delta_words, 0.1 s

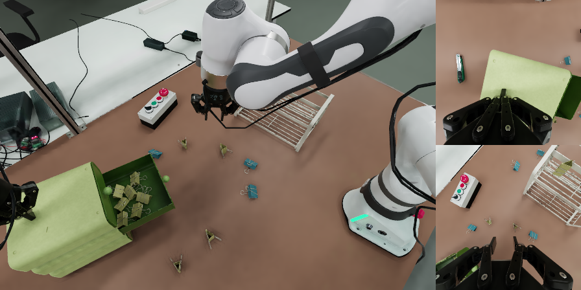R -11 556 485, -7 99 13, 100 7 0, 46. L -437 546 173, 1 100 0, 72 -1 69, 0. Camera 780, 0 83 56, 100 0 0

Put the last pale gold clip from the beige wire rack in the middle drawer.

R right 43 up 7 away 51 tipnear 2 tipright 2 open 1 L down 9 tipaway 0 close 1
